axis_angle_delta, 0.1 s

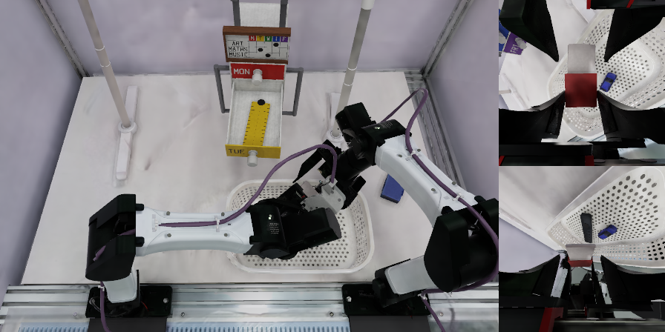R 220 -134 153, 6 43 -90, -66 -66 -36, 86. L 164 -78 153, 70 -28 -66, -64 -66 -39, 63. Camera -175 0 944, 51 2 -86, 0 -100 -2

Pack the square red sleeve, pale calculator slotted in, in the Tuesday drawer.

right position: 1.4 -0.7 -0.5; rotation: -0.55 -0.84 -0.01 3.6; gripper: 8.6
left position: 0.1 -0.3 0.6; rotation: -0.93 -0.34 -0.13 0.9; gripper: 2.2
